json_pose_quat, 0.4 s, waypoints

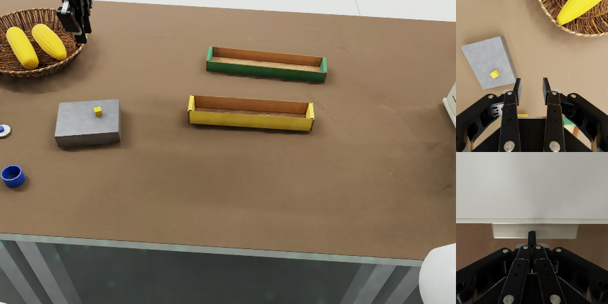R 435 -541 213, 1 0 -100, -100 -4 -1, 0. L 558 285 168, 0 -1 -100, 100 -6 0, 35. Camera -246 -17 721, 66 -1 -75, 3 -100 4
{"right": {"position": [0.435, -0.541, 0.213], "rotation": [0.003, -0.721, 0.693, -0.005], "gripper": 0.000}, "left": {"position": [0.558, 0.285, 0.168], "rotation": [0.004, 0.727, 0.687, -0.002], "gripper": 0.035}}

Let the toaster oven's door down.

{"right": {"position": [0.430, -0.541, 0.214], "rotation": [-0.002, -0.722, 0.692, 0.000]}, "left": {"position": [0.559, 0.285, 0.171], "rotation": [0.000, 0.726, 0.687, 0.001], "gripper": 0.036}}
